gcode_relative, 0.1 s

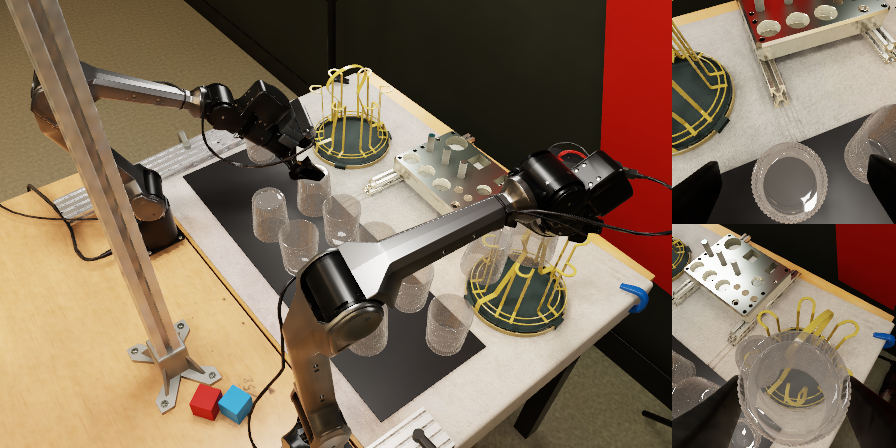R 411 -305 306, 56 39 -73, 57 -82 -1, 69. L 315 168 145, 66 -25 -71, -35 -94 0, 100. Camera -220 -611 969, 41 54 -74, 79 -61 0

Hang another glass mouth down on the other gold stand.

T1 G91 G1 X0.3 Y-1.2 Z-7.0 A0.0 B-0.4 C-2.5 S27.3
T2 G91 G1 X0.4 Y1.4 Z-5.9 A0.0 B0.0 C0.0 S99.8
